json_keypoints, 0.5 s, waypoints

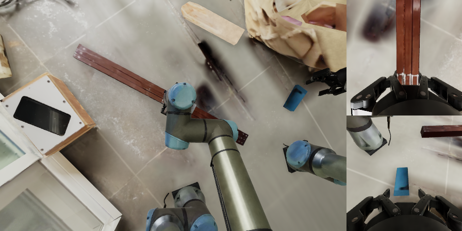R 341 -408 87, -21 26 -94, 77 64 1, 87. L 495 262 18, 0 0 -100, -71 71 0, 60. Camera 501 367 796, -10 -13 -99, -30 -94 16
{"right": {"points": [366.8, -439.3, 199.5, 300.3, -442.2, 86.1, 382.6, -373.1, 87.0]}, "left": {"points": [495.2, 262.1, 138.3, 466.3, 290.7, 18.5, 522.9, 233.9, 18.1]}}

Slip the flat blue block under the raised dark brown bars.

{"right": {"points": [359.6, -443.6, 166.9, 291.6, -445.7, 54.3, 375.3, -378.1, 53.9]}, "left": {"points": [495.0, 262.2, 138.2, 480.1, 276.7, 18.3, 508.7, 248.0, 18.1]}}
